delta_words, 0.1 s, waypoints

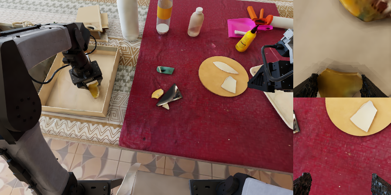R 319 365 220, -19 93 31, 98 17 7, 67. L -218 530 318, 0 100 -2, 90 1 44, 47. Camera 552, 0 90 44, 100 0 0

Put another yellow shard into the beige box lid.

R right 0 tipaway 0 open 1 L down 2 away 2 tipaway 1 cw 1 close 6
